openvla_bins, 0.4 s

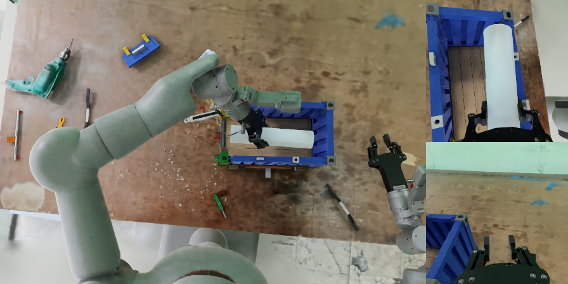R 442 -1 898, -14 -92 38, 99 -14 3, 29. L 135 -20 904, 52 40 75, -10 90 -41, 44. Camera 1150, 0 -12 -99

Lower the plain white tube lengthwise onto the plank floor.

128 128 128 128 128 128 107 140 123 131 126 124 121 0
